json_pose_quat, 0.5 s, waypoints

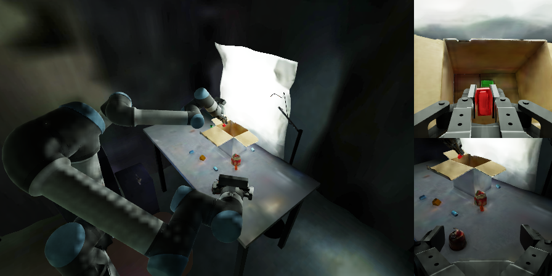R 575 -433 292, 68 61 -41, 67 -74 0, 85. L 953 58 212, 58 -11 -80, -5 -99 10, 15. Camera 176 -805 873, 49 67 -57, 81 -59 0
{"right": {"position": [0.575, -0.433, 0.292], "rotation": [0.194, -0.784, -0.301, -0.507], "gripper": 0.085}, "left": {"position": [0.953, 0.058, 0.212], "rotation": [0.057, 0.950, -0.006, 0.308], "gripper": 0.015}}

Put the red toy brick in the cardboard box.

{"right": {"position": [0.576, -0.433, 0.292]}, "left": {"position": [1.027, 0.025, 0.110], "rotation": [0.058, 0.945, 0.020, 0.321], "gripper": 0.000}}
